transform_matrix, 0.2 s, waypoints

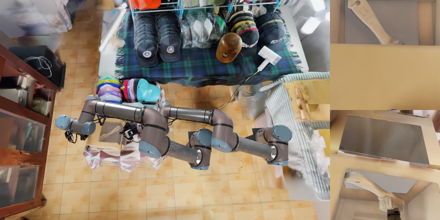R 69 814 214, -7 83 -55, -100 -8 0, 0. L 79 1032 228, -1 -6 -100, -100 9 0, 0. Camera -180 516 1456, 31 -1 -95, -5 -100 0
right matrix: 0.044 -0.997 -0.070 0.069 -0.545 -0.083 0.834 0.814 -0.837 0.002 -0.547 0.214; gripper: 0.000
left matrix: -0.094 -0.996 -0.008 0.079 -0.994 0.094 -0.063 1.032 0.064 0.002 -0.998 0.228; gripper: 0.000

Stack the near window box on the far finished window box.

right matrix: 0.051 -0.996 -0.079 0.069 -0.538 -0.094 0.838 0.814 -0.842 0.000 -0.540 0.212
left matrix: -0.093 -0.996 -0.009 0.079 -0.993 0.093 -0.074 1.030 0.074 0.002 -0.997 0.220
